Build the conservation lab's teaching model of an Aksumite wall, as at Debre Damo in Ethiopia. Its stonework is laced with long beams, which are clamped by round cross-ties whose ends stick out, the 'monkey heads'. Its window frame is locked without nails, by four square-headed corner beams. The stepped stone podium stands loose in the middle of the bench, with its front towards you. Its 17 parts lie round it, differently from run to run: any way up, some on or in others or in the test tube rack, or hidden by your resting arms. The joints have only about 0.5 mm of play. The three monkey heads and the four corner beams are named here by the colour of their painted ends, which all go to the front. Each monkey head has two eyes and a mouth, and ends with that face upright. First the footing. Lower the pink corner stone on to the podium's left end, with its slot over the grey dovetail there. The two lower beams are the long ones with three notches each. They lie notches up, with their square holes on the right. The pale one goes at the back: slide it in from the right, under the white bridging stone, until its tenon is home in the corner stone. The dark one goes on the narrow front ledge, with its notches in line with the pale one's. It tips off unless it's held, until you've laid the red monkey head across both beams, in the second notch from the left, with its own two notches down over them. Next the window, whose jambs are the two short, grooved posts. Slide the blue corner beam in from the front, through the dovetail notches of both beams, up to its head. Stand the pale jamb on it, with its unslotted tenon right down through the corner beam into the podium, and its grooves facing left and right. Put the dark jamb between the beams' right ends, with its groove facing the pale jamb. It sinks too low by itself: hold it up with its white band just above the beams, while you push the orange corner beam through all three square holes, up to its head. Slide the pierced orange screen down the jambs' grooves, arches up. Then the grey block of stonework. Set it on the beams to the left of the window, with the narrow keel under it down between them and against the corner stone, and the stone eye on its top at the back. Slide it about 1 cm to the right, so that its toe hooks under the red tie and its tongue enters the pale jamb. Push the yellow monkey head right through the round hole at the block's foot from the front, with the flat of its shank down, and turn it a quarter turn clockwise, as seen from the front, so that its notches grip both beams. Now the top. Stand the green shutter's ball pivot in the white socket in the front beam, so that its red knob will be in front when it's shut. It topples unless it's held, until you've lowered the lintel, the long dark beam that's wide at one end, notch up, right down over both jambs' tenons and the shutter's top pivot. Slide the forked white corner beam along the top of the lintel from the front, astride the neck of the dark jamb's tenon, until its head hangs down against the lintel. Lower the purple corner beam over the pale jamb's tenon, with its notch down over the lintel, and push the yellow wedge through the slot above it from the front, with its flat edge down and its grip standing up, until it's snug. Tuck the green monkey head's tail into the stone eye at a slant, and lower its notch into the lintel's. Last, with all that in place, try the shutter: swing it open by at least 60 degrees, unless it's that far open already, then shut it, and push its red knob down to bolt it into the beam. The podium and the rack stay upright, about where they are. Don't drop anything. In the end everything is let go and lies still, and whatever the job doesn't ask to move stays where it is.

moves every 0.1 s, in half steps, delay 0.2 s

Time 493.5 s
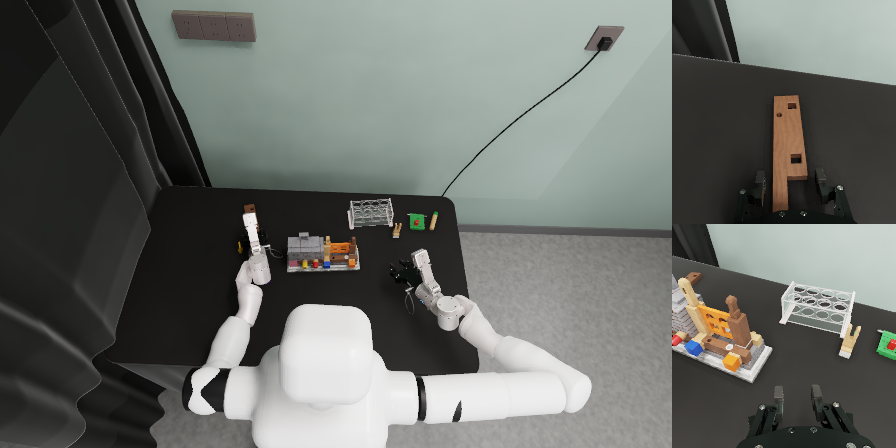C557 R560791402456542579588500548029e633723295 L433818445475550583596500529053e431783312

L500496503
L500496503
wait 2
L497504515
L494510525
L496510521
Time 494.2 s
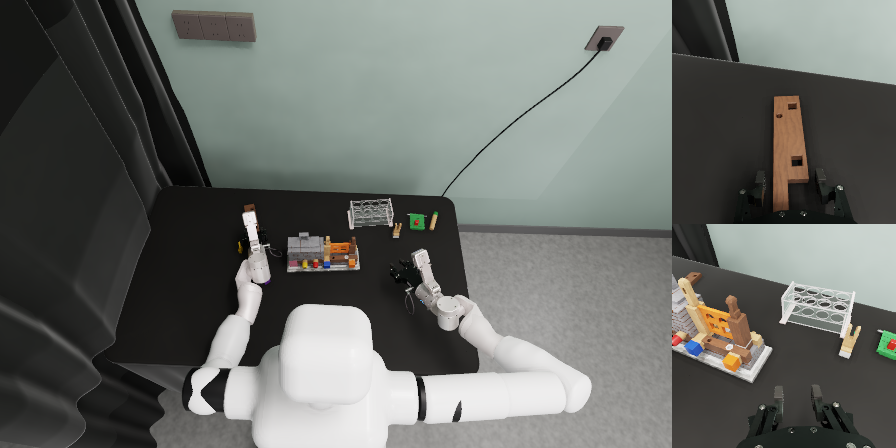C557 R560791402456542579588500548029e633723295 L432819447475550583596500529053e431783313

L498508517
L500508516
L500508516
L503506510
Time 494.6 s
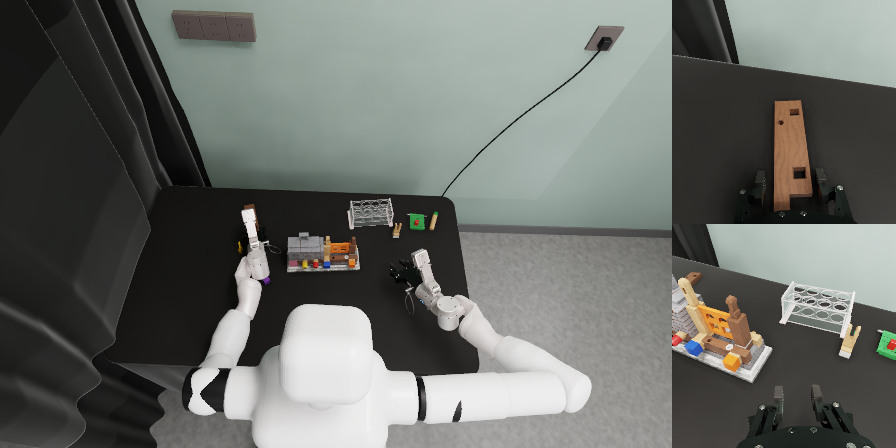C557 R560791402456542579588500548029e633723295 L430821450475550583596500529053e431781317

L502506509
L501506512
L500508513
L502504509
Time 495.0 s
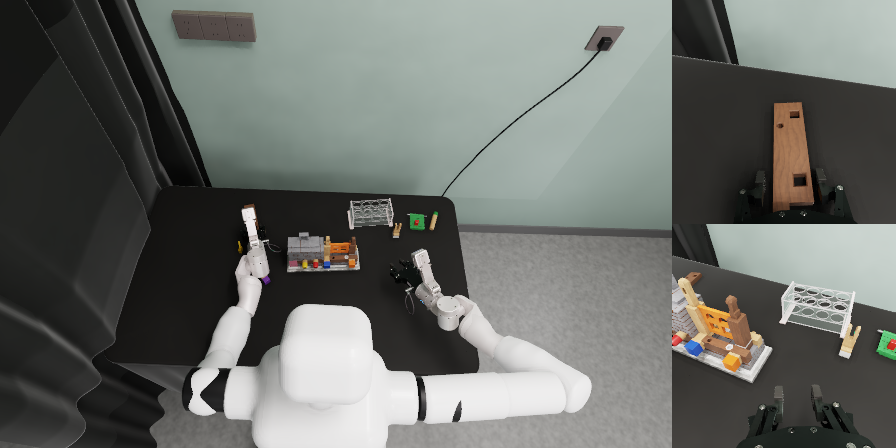C557 R560791402456542579588500548029e633723295 L430822452475550583596500529053e432781319

L502502503500500500460
L504500502500500500460
L503502500500500500460
L503500500500500500461
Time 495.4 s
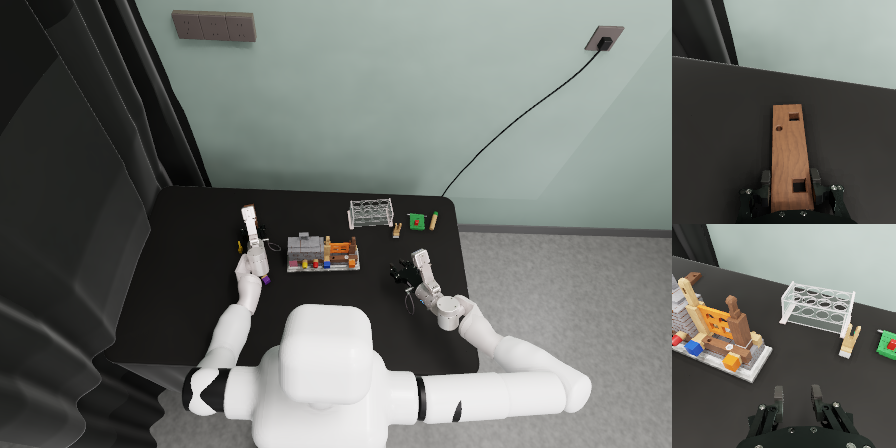C557 R560791402456542579588500548029e633723295 L430822453475550583596500529041e432780320

L503500500500500500461
L503502500500500500461
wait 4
R481476515512490499500 L500480497
R464452528524480499500 L499460493
R457438536530476499500 L509434493505506496490
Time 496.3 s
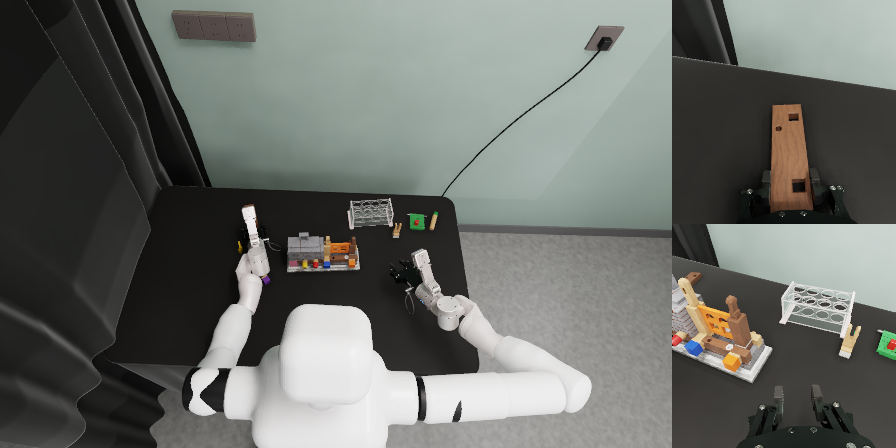C557 R560790402455541579587499550029e633723295 L430822454475550583596500529040e432780320

R458440533529476498500 L514422492505510493490
R463448527525480496500 L525424490505516491490
R468456520522484495500 L532430492507518489490
R470460516520484497500 L533436490508518491490
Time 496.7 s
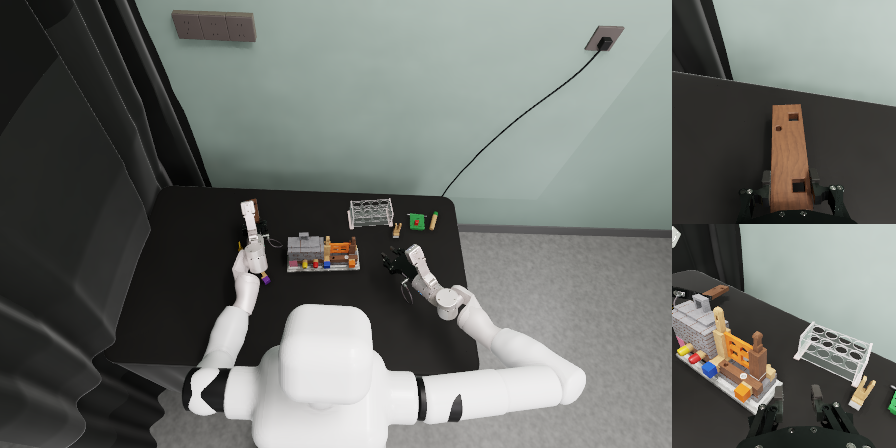C557 R551780408443527577577487562029e632725299 L434810452481550585597496523040e430781318

R481476512512490499500 L518460494505510496490
R482476509512490499500 L524466491503512495490
R473468508518484496500 L541460488504520489490
R470464511520484497500 L544452488507522489490
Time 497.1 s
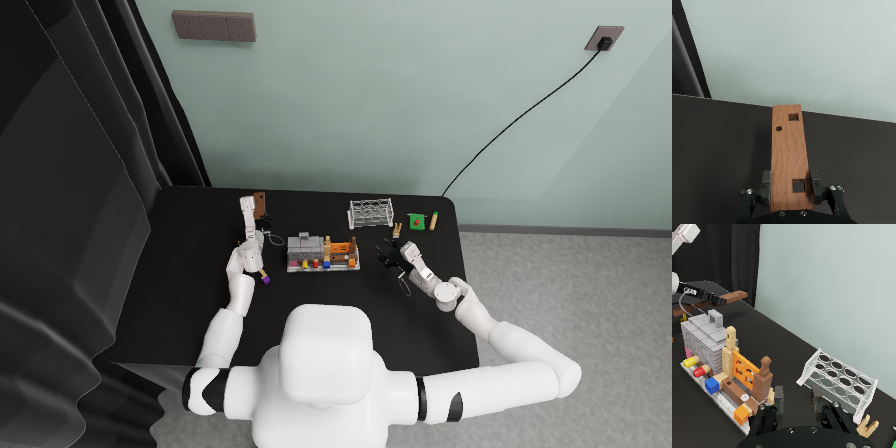C557 R546774410436520574571478567029e631726303 L441799451494547588599490512040e426781315

R472466509519484495500 L542458482505522491490
R468468505519482495500 L551462478504524489490
R471468505518484496500 L545466480504520492490
R472472504516484495500 L544468475504520492490
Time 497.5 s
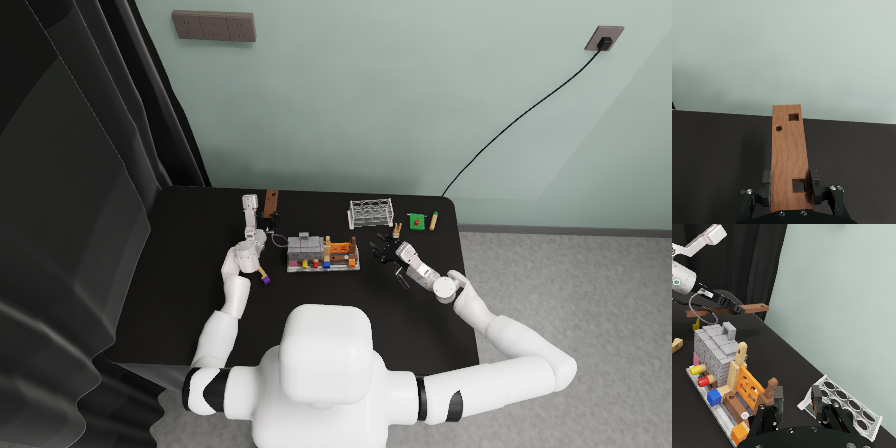C557 R540768411428513568561467572029e630727306 L451791448512544589598482496040e423780313

R473472501518482494500 L552468469503524490490
R473474501518484494500 L551470468503522490490
R474478500518484494500 L548470464503520490490
R472478497517482492500 L552472459501522492490
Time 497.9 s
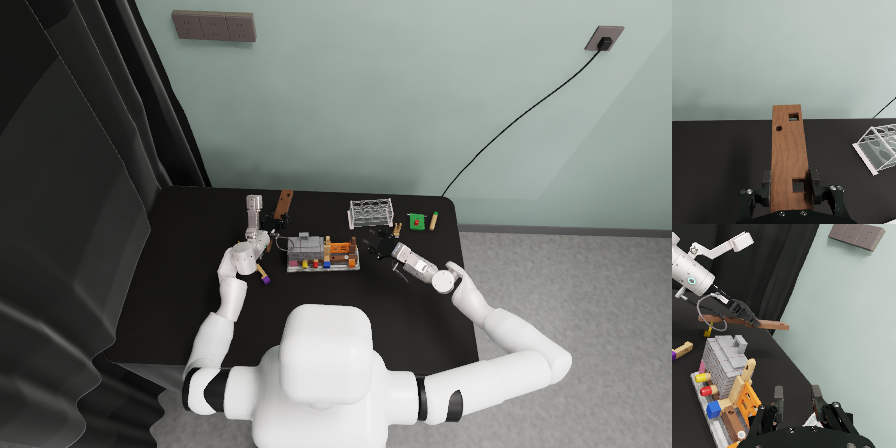C557 R534762411419508559549455574029e629728311 L463784442531540586594474478040e420780311

R475480497517484492500 L551472458501524492490
R476480496517484492500 L549472456501524492490
R476486496517484492500 L548476452501522492490
R478484497518484491500 L549476449501522492490
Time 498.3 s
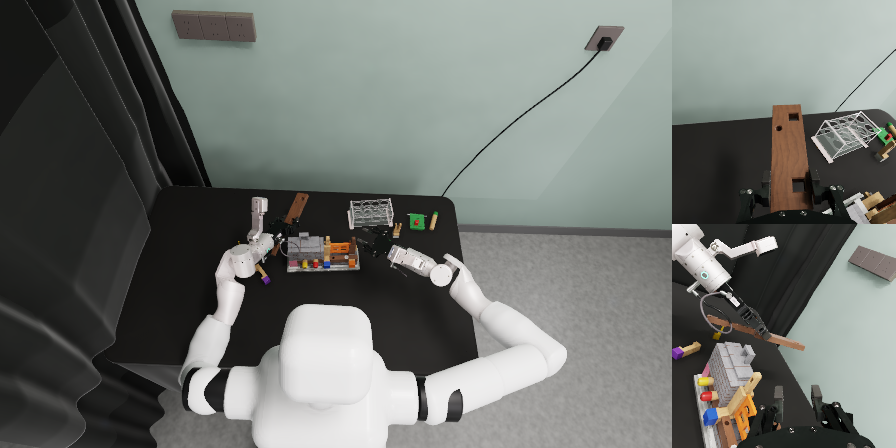C557 R529760410414507550539445574029e627728314 L473779435545537581588469465040e418780309

R486490498511490494500 L528488468499514496490
R488490497511490494500 L527490466499514496490
R484494492514486492500 L540486453498520491490
R481490495515484490500e490510516 L548482442498522491490
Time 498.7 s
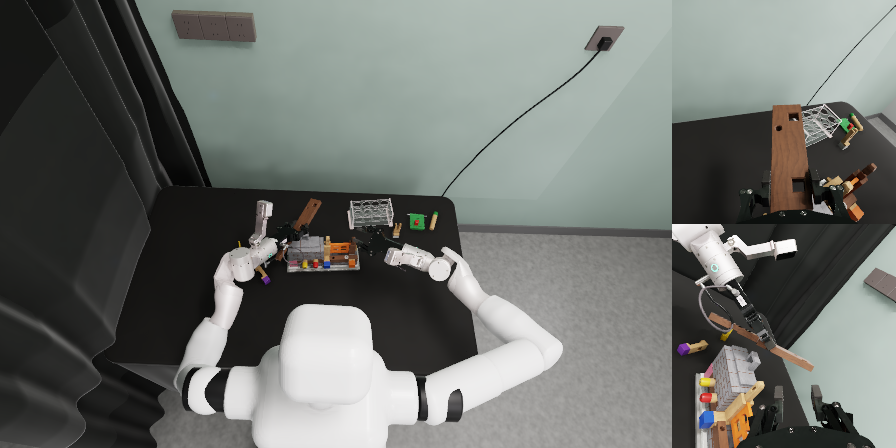C557 R525758409410507542528436571029e626729317 L481775427557534574581465454040e415779307

R489492499511490494500 L527490463499514496490
R489496499511490494500 L529494462499514496490
R487502493513486490500 L536496449497520492490
R484498492514484489500 L544496437497524490490
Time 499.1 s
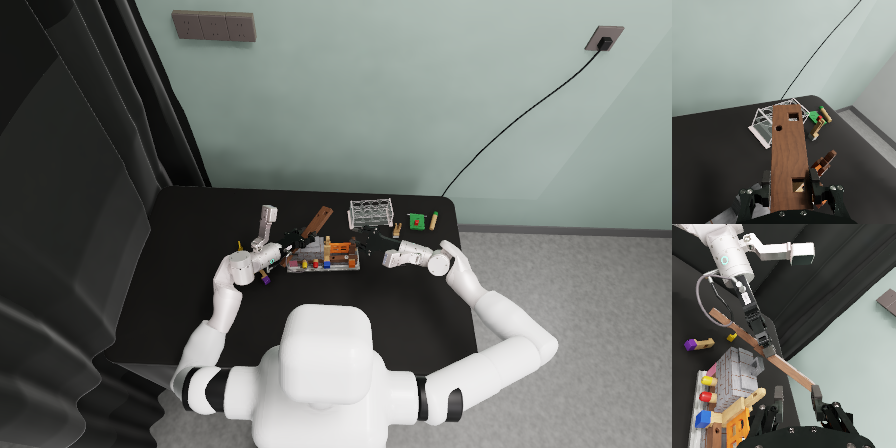C557 R522757407406510534516428567029e624730320 L489772418569531566572460444040e413779305

R490494497509490493500 L524500463499514496490
R492496499509492493500 L524508463496514495490
R489502496513488490500 L533510451497518492490
R489502496513486490500 L535514447497518492490
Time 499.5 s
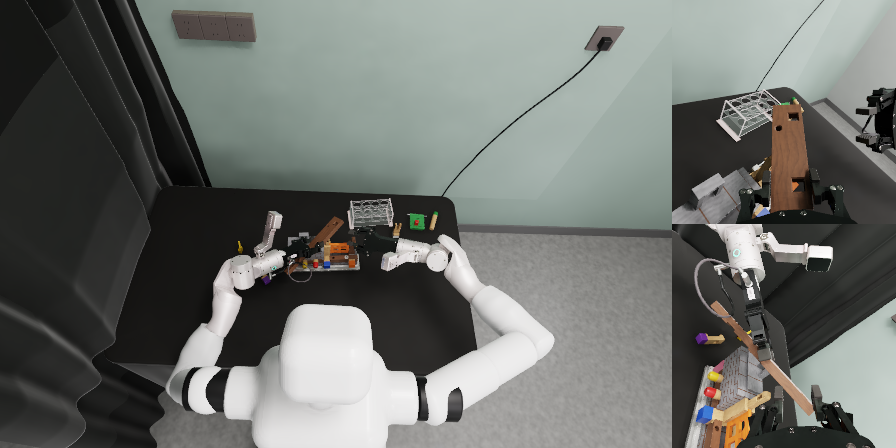C557 R520758406405514526505422562029e623729323 L496772408578528555562455435040e411779303

R492498499509490493500 L525512460498514494490
R492502499513486487500 L510506480499506498490
R491510495521480481500 L501504494
R490514497523480477500
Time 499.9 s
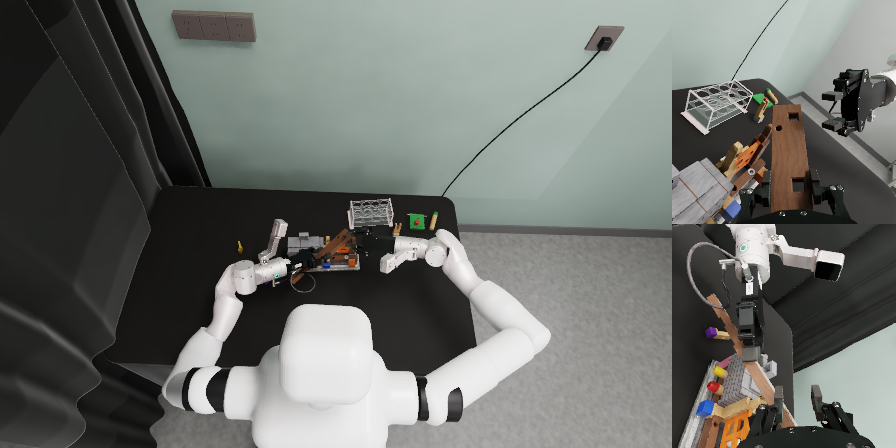C557 R518759404404520518493417556029e621729326 L502774401584526547553452431040e410778301

R494516499521480478500
R497514502520480480500
R499514506517484479500
R500510503513488484500
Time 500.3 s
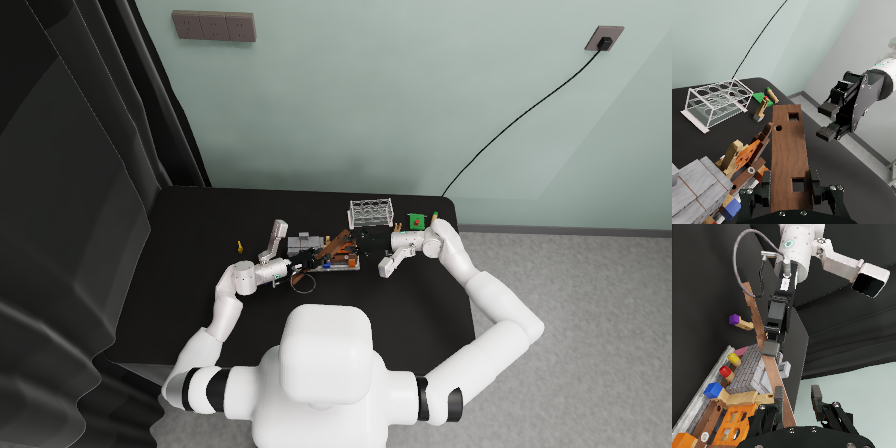C557 R517763403406532509474413542029e618728330 L501774401584526547554452431040e410778301

R501508502511490489500
R504510505509490488500
R502510506510490487500
R502512506510492487500
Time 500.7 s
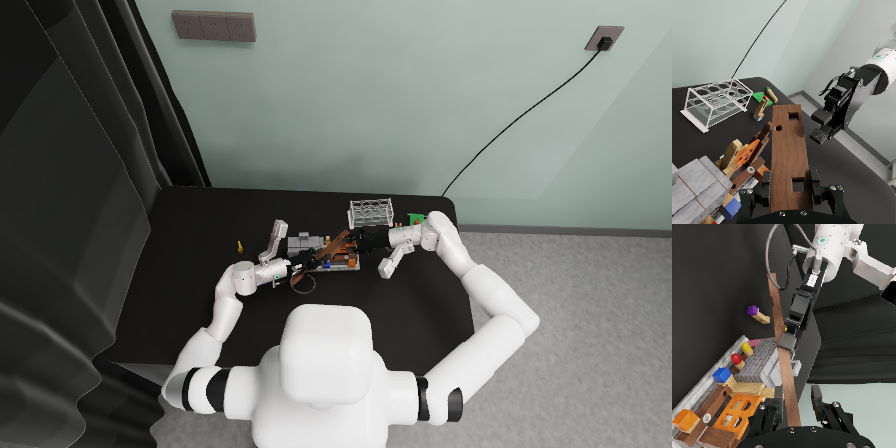C557 R517766404409542504461413531029e616727333 L502774401584526547554452431040e410778301

R502506503507494492500
hold
hold
hold
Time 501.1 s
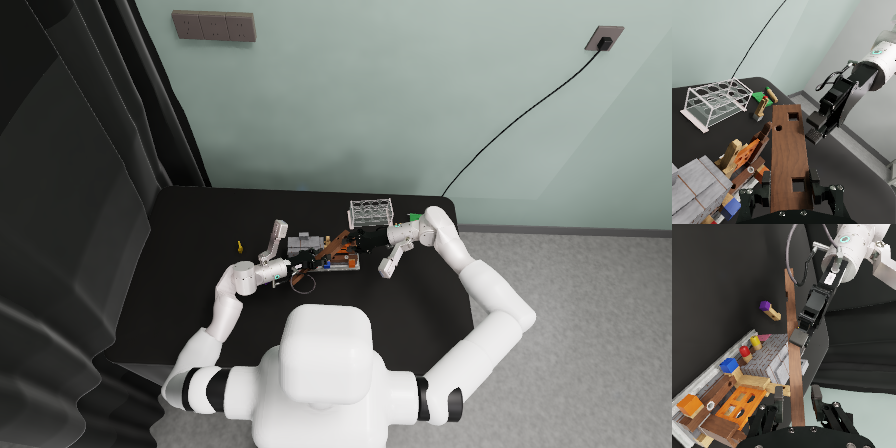C557 R517768404412548502454415525029e614726335 L502774401584526547554452431040e410778301

hold
R486508501
R476514501
R476512499
R482510499
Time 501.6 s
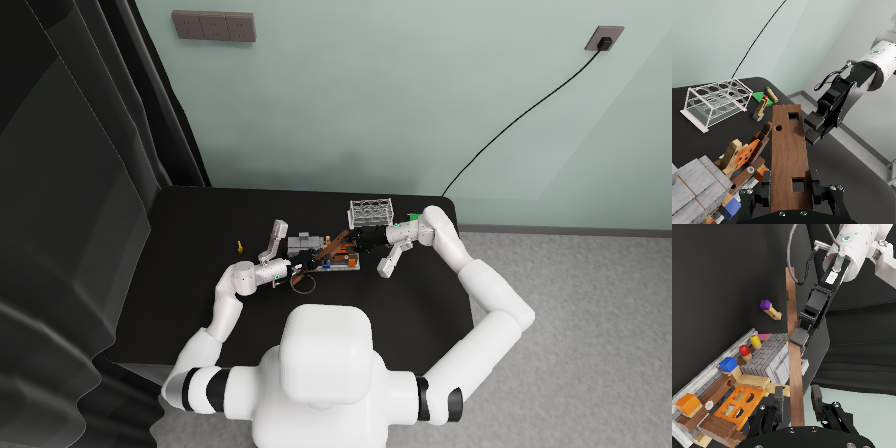C557 R515769405413549502453415524029e613726336 L502774401584526547554452431040e410778301

R483510501
R483508498
R490506500
R490504500
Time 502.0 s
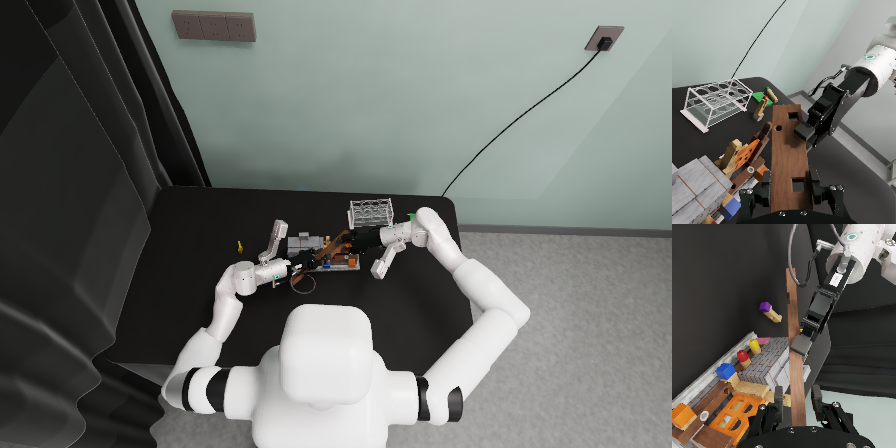C557 R512771405413549502453415524029e611727338 L502774401584526547554452431040e410778301

R486506501
R486506501
R490504500
R496502501501500502470
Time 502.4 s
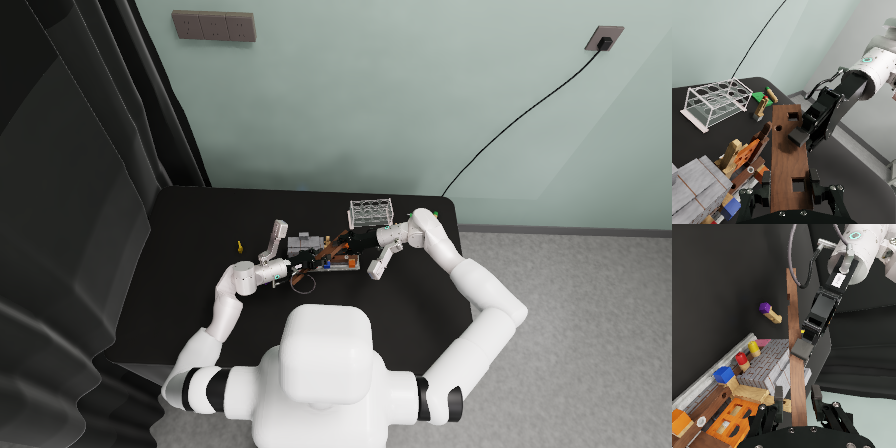C557 R510772405413549502453415524029e611728338 L502774401584526547554452431040e410778301

R497500500501500502470
R499500498500500503482
R500500500498500501487
R500500500500500500487
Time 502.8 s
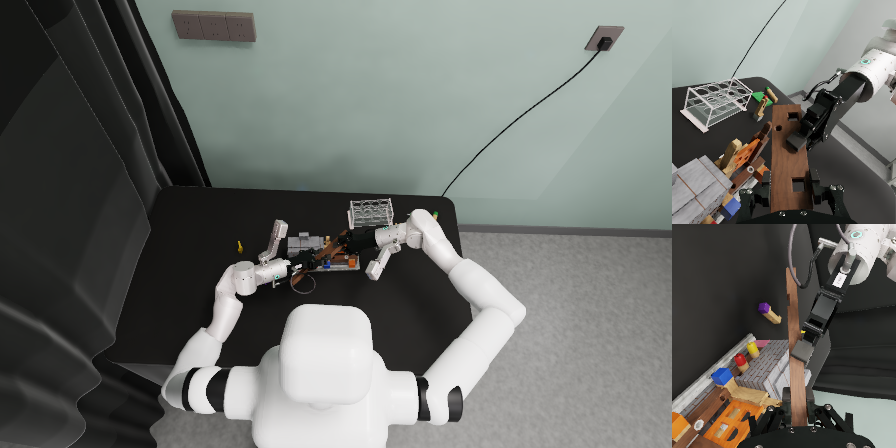C557 R509772405412548502454415524014e610729339 L502774400584526547554452431040e410778301

R500500500500500500487
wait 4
L498498501500500500514
L498498501500500500512
L500500500500500500510
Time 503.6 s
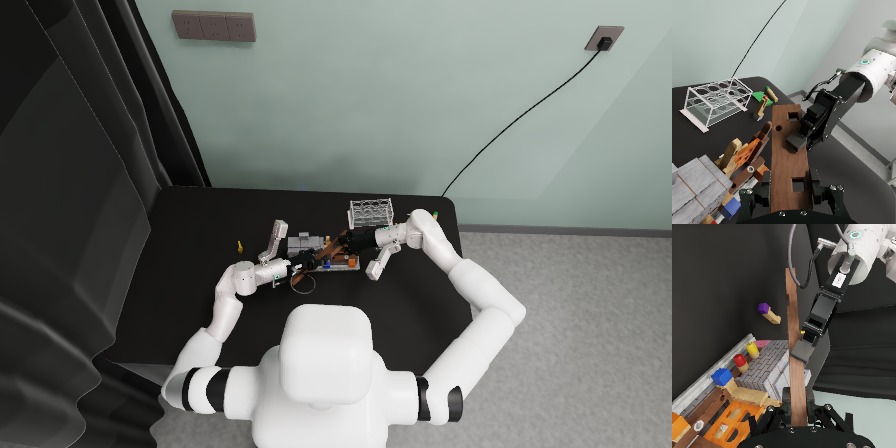C557 R509773405412548502454415524014e610729339 L501774400584526547554452431040e410778301

hold
hold
hold
hold
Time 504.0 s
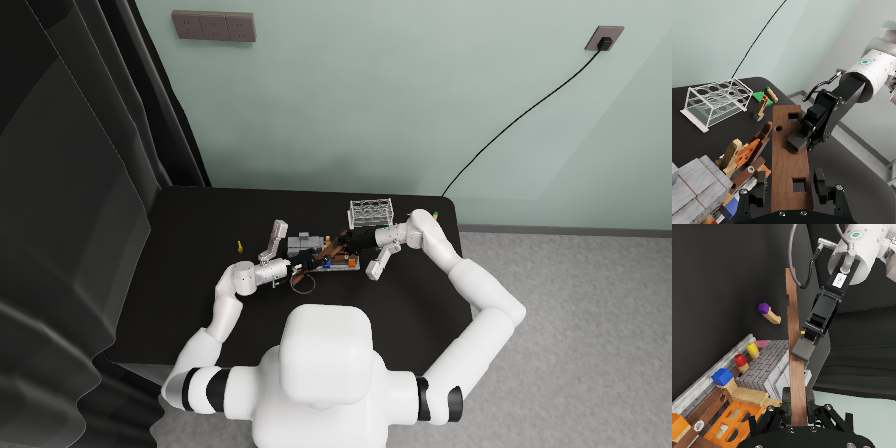C557 R509773405412548502454415524014e610729339 L501774401584526547554452431050e409778300

L488496494
L479494489
L476496489
L485500491
L489500493
L488498491
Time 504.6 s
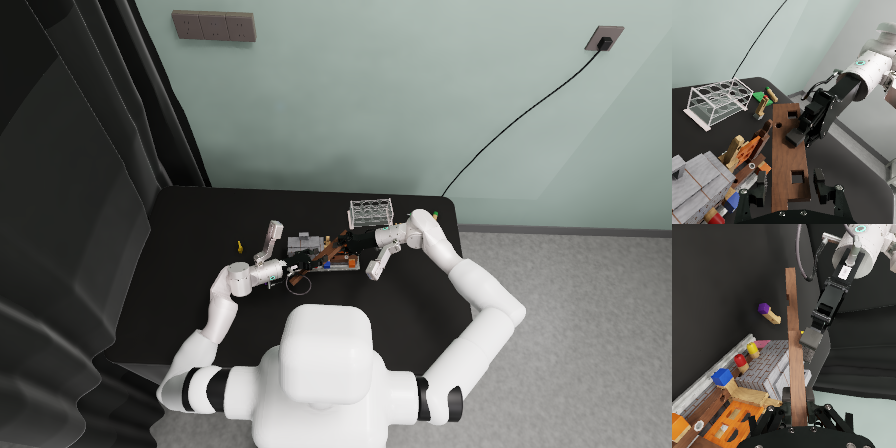C557 R509773405412548502454415524014e610729339 L498773399584526547554452431050e407777299

L485498491
L485498491
L487498493
L488500494
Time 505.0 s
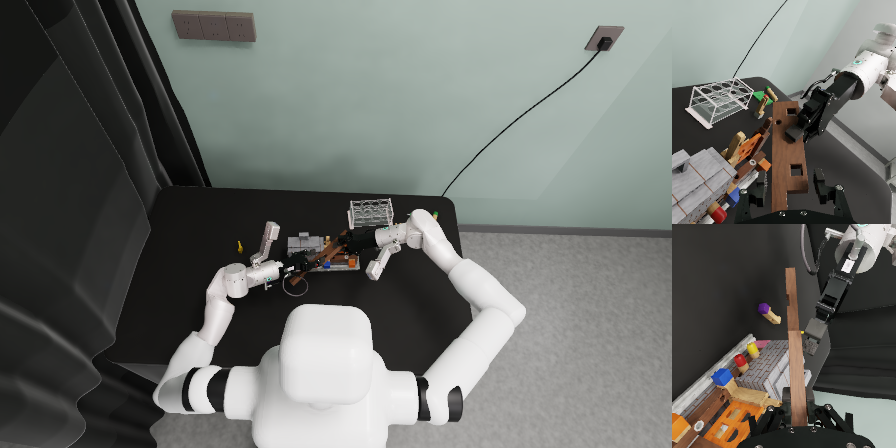C557 R509773405412548502454415524014e610729339 L496772397584526547554452431050e406777297

L492502496
L496502498
hold
hold
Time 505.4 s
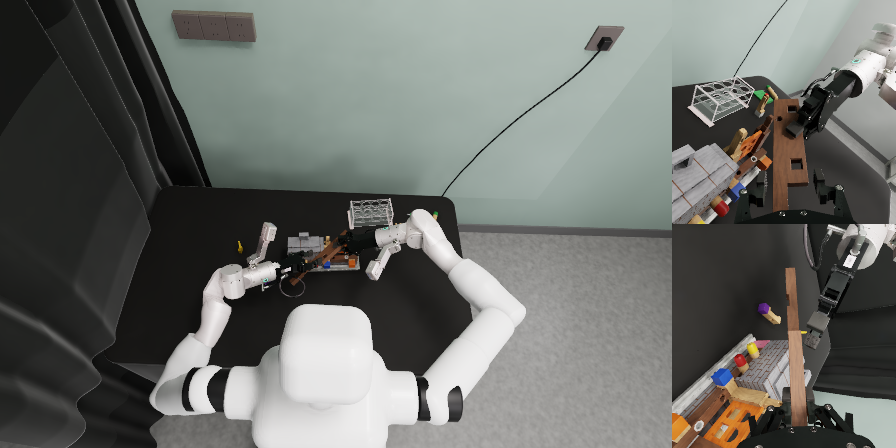C557 R509773405412548502454415524014e610729339 L494772397584526547554452431050e405776296

R508480471484504502490 L496474498497508487478
R517460444468508505490 L493448495496516475478
R522456437468508505490 L487458506496514475485
R521460440470508504490 L487476510494514477500
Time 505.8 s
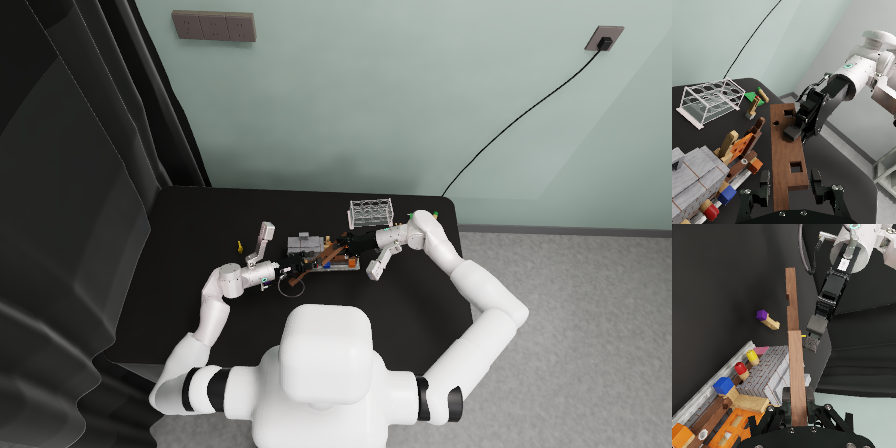C557 R510768399411546499457417536014e613727336 L494766395589519541544446429032e404775297

R515476458478504502490 L492488509495510484500
R513476459477504503490 L494498512496510482500
R513470449468508505490 L496502511494514477500
R512472447464510506490 L496518518492516473500
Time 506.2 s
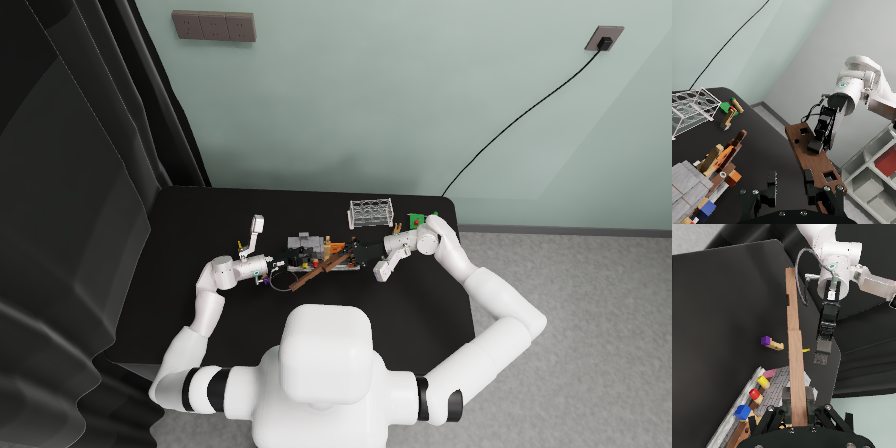C557 R513762390410543495461424551014e619723330 L493763396594508533530439427029e404775300

R508478453462508504490 L499522521492516471500
R505486461467508503490 L501546524493516475500
R502488468470508504490 L504564528494514477500
R501494476477504503490 L506556523495510484500
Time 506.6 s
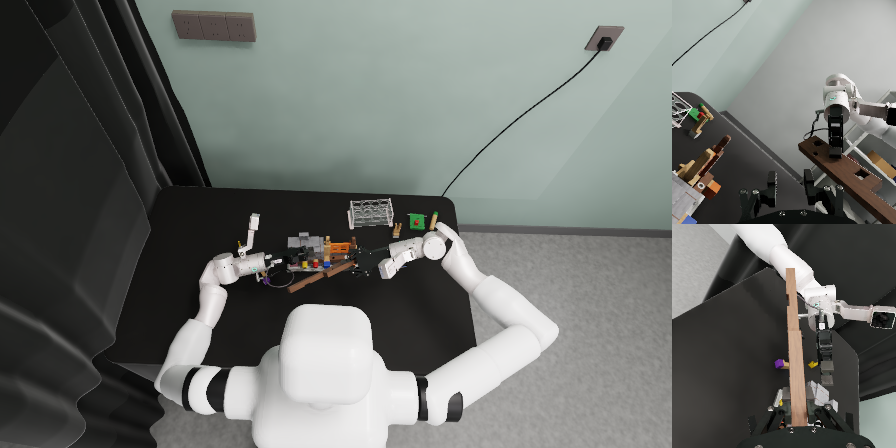C557 R515757381407537490468438572014e623722324 L492766398597490521508431428029e407775306

R500496480475506504490 L506528513496504495500
R498494478467508506490 L503504508
R497498477462508504490
R496500482462508504490
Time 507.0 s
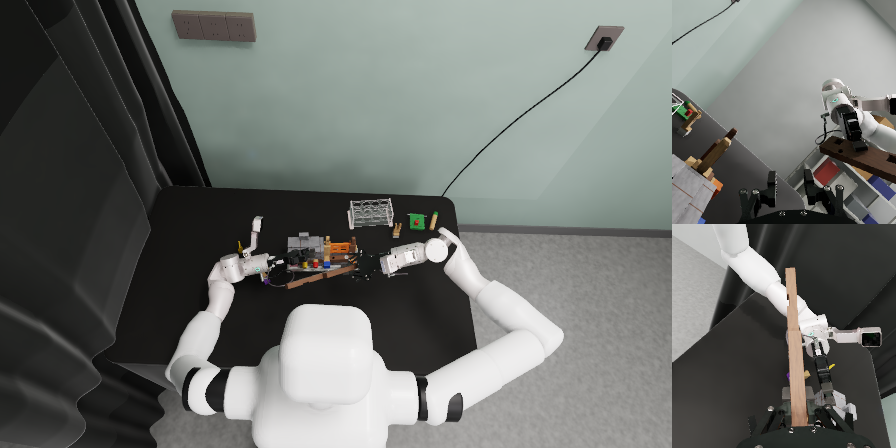C557 R515754376405530488475456586014e625722321 L492774401597481515498429429029e411775313

R494500487462508504490e502516493 Le488492504
R494502492462510504490e501516494 Le485490504
R493500498462510507490
R493502501462508507490
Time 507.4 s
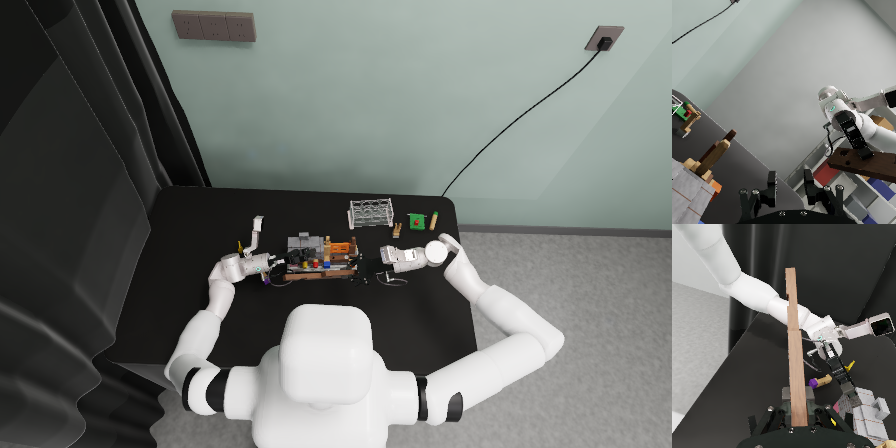C557 R513754373404523487483481597014e625723320 L493774401597482515498429429029e410775314

R494508505464508506490
R492510509464508506490
R494512515461510505490
R492514519461510505490
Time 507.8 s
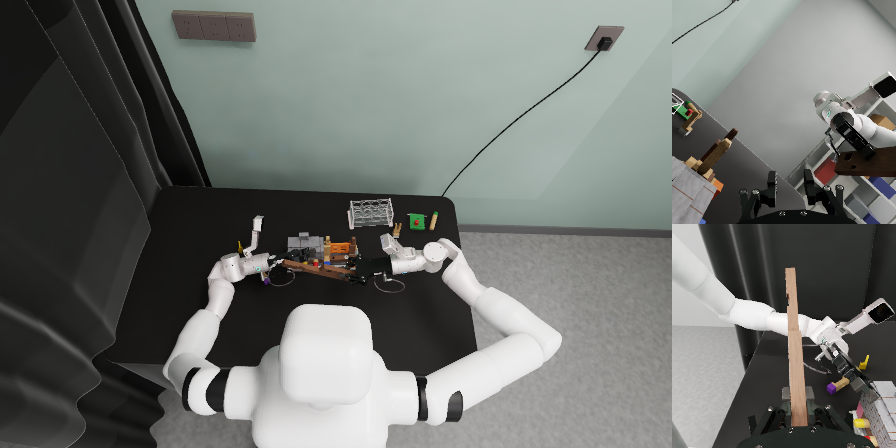C557 R512754374402516488489504599014e625725321 L493774401597482515498429429029e410774314

R493518526464508506490
R492524532464508506490 Le487492503
R492534542462508504490 Le487490503
R491542550462508504490
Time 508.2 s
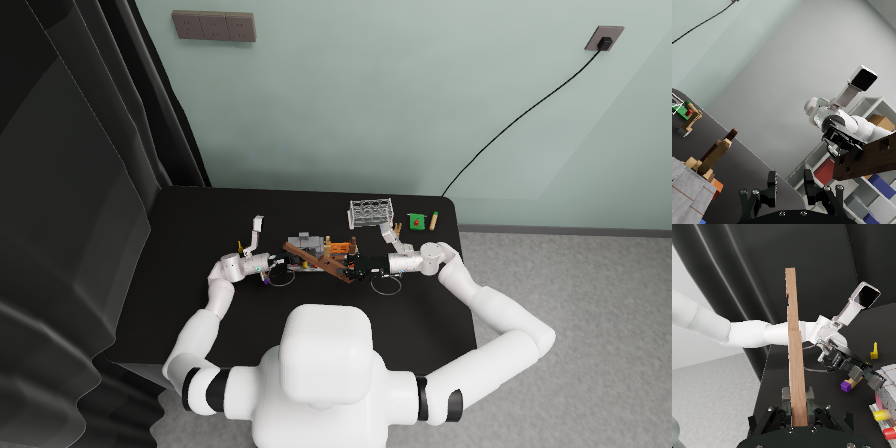C557 R511756379401508492495530595014e622728324 L493774401597481515498429429029e409774314

R492546555465508504490
R493544549471508505490e468536528
R492538542477506503490e472534522
R496518524487502503490
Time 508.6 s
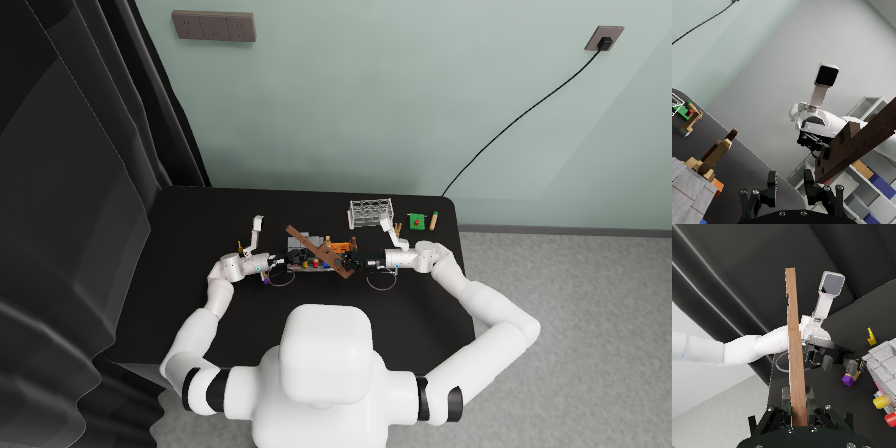C557 R509763389400504497499553584014e617732330 L493774401597482515498429429029e408773314

R496512521490502503490
R497514522488504501490
R496516521488502501490
R496514518491502502490 Le488492501
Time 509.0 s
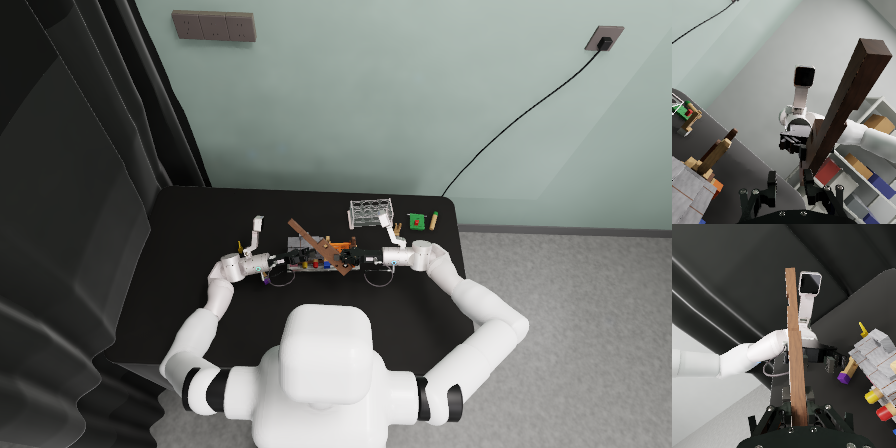C557 R508768395400502499501563578014e614736333 L493774401597482515498429429029e408773315

R497512515491502502490 Le487490503
R499510511493502501490
R499510511494500502490
R497510510494500502490
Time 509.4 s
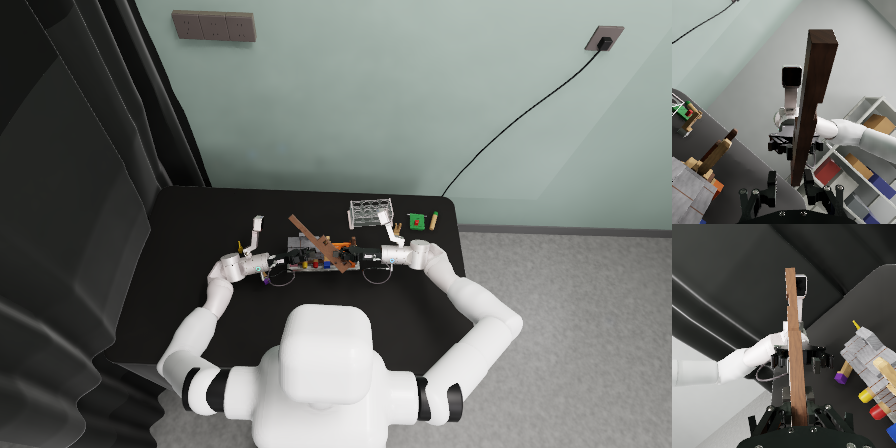C557 R508771399400501501502568573014e611738335 L493774401597482515498429429029e407772315

R497510510493502501490
R499506506
R498504501
hold
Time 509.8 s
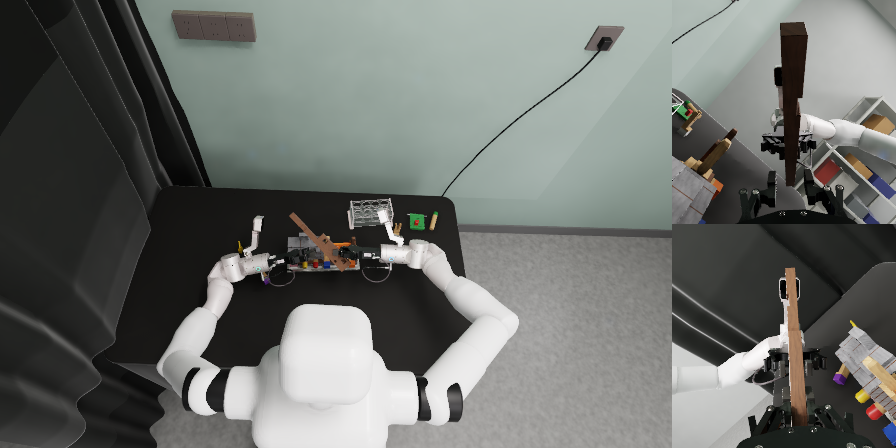C557 R508772401400500502502570571014e609739336 L493774401597482515498429429029e407772315

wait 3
L515498503
L527494505
L527492502
L526492500
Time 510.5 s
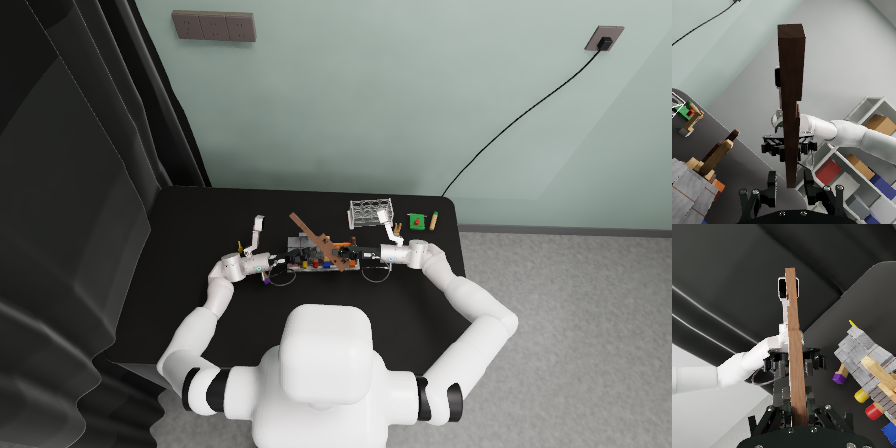C557 R508772401400500502502571571014e609739336 L494774402597482516499429429029e407772316

L524494501
L523494500
L517496499
L516496498
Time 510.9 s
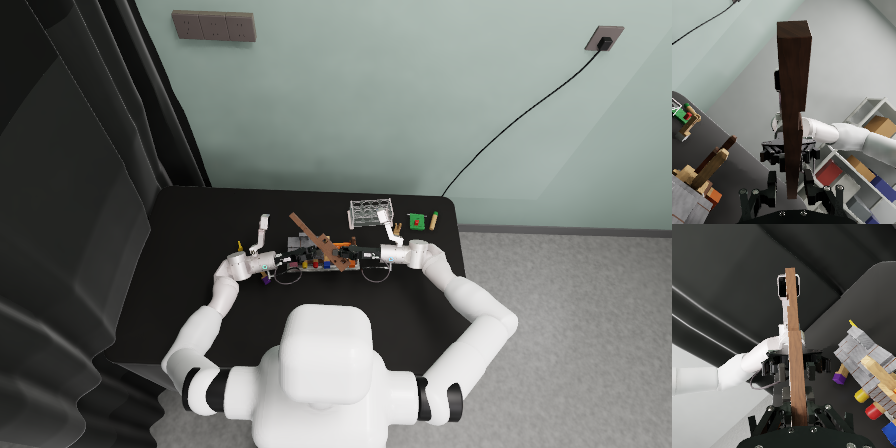C557 R508772401400500502502571571014e609739336 L499773403597482516498429429029e409773317

L519496498
L519496498
L516496498
L510496497500502500471
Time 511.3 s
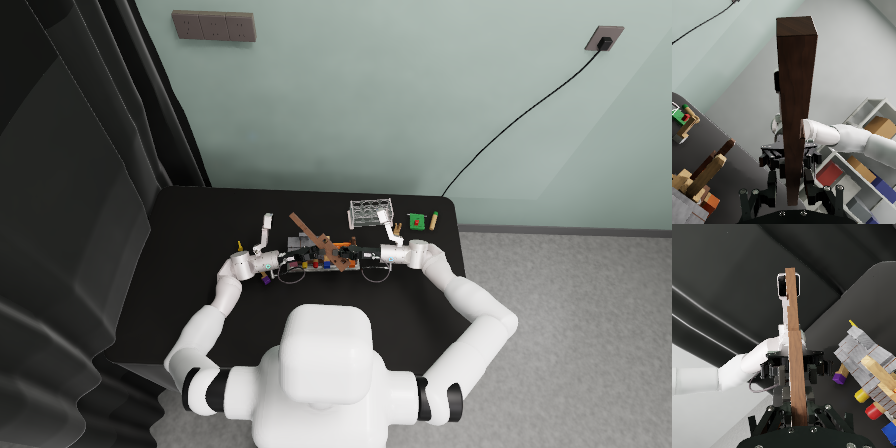C557 R508772401400500502502571571014e609739336 L501772403597482516498429429029e411773317

L506498498500502500471
L504498499500502500483
L503500498498500501487
L503500498498500501487
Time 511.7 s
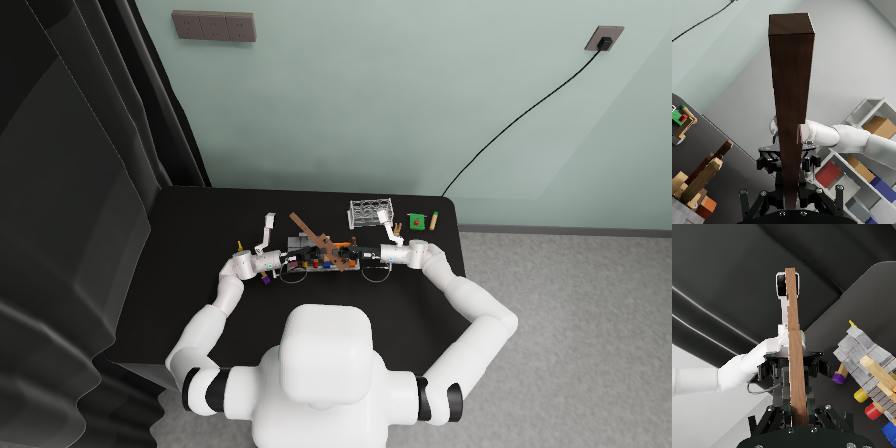C557 R508772401400500503502571571014e609739336 L502772403597482515498429429014e411773318

L503500498500502500487
hold
hold
hold
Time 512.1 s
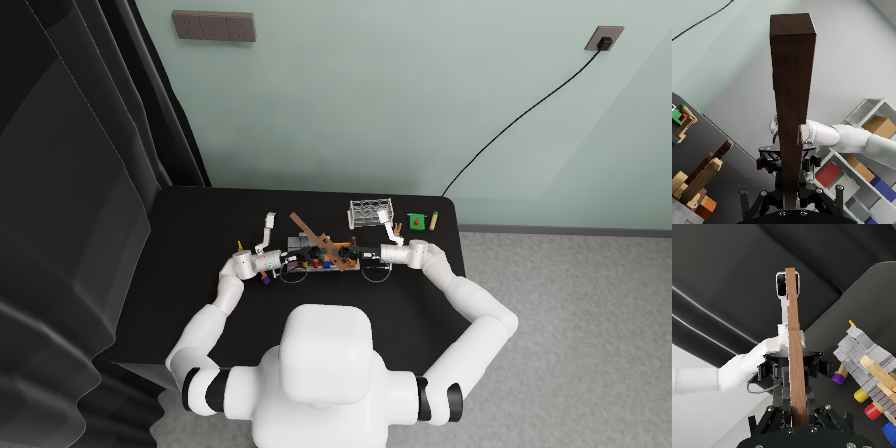C557 R508772401400500503502571571014e609739336 L502772403597482515498429430014e411773318

hold
R500498500500500500514
R500498500500500500512
R500500500500500500509
hold
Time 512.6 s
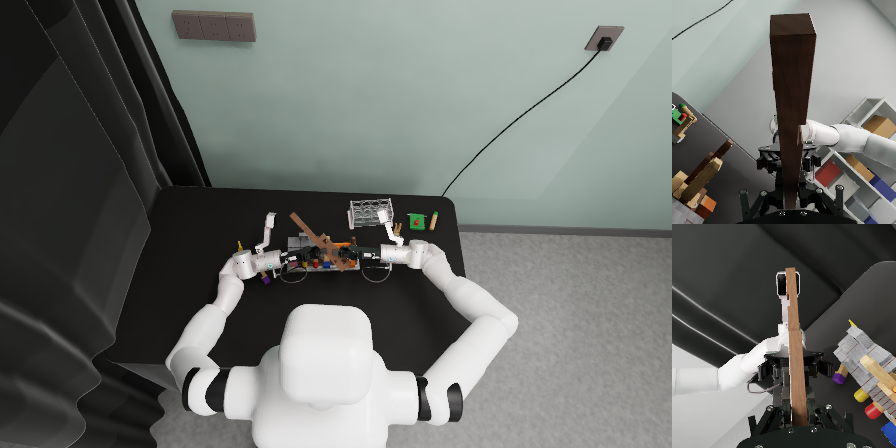C557 R507772401400500502501571571024e609739336 L503772403597482515498429430014e411773318

hold
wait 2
R516500500
R526500500
R530502502
